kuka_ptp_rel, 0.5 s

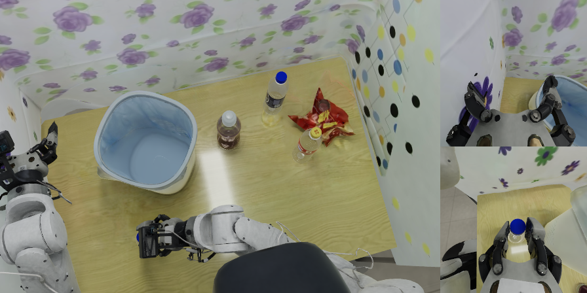R joints -69 -91 41 -111 -69 -24 60, 290 216 244, 18 88 -44, 98 -18 4, 34. L joints 58 -61 -99 -119 63 10 -71, 549 375 460, 96 7 -28, 8 -100 1, 120. Camera 197 38 1279, 25 -7 -97, -26 -96 0

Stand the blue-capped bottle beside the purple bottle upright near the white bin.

R: PTP_REL {A1 -0.24, A2 -0.52, A3 -0.98, A4 2.00, A5 -1.65, A6 0.09, A7 -2.06}
R: GRIP(16.0)
